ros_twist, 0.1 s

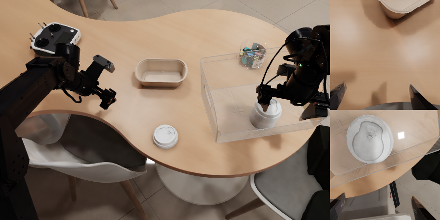R 361 -282 145, 1 0 -100, -28 -96 0, 87. L 496 234 74, 38 -32 -87, -63 -78 1, 87. Camera 2 2 699, 56 4 -83, 1 -100 -5

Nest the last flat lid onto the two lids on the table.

right_twist: {linear: {x: 0.000, y: 0.000, z: 0.000}, angular: {x: 0.00, y: 0.00, z: 0.00}}
right_gripper: {position: 0.088}
left_twist: {linear: {x: 0.077, y: 0.122, z: 0.000}, angular: {x: 0.06, y: 0.00, z: 0.30}}
left_gripper: {position: 0.088}
